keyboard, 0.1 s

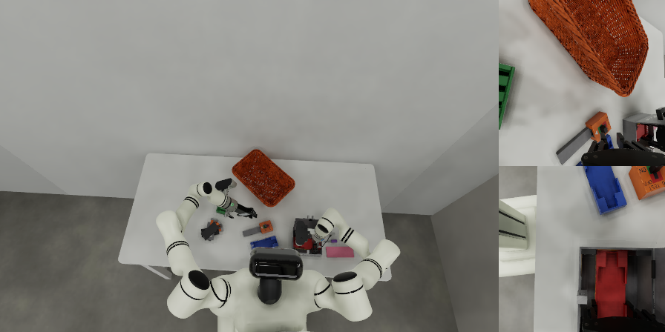R 278 1373 345, 0 100 0, 8 0 100, 49. L -2 1298 455, 62 78 -6, 78 -63 -7, 20. Camera 1405, -1 87 48, 100 1 0

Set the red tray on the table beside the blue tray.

R> r7 x9
